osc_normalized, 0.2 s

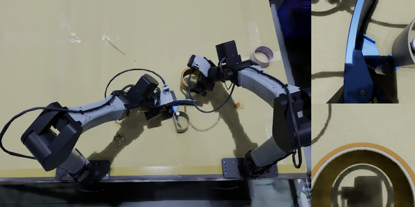R 337 -114 70, 21 64 -74, 94 -35 -4, 91. L 235 8 39, 16 -56 -81, -96 -29 1, 24. Camera -49 26 892, 33 1 -94, -1 -100 -2

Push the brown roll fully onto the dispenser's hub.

[-0.048, -0.006, 0.127, 0.012, 0.000, -0.044, -0.03, 0.000, 0.000, 0.000, 0.000, 0.000, 0.000, 1.00]
